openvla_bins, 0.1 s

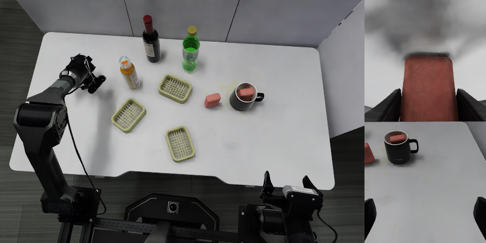R 291 160 685, 12 -65 75, 99 12 -5, 99. L -419 -185 959, -48 -6 87, -58 77 -26, 55. Camera 921, 1 -30 -95

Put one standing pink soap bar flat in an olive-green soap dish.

128 128 128 128 128 128 255 131 128 121 132 132 123 108
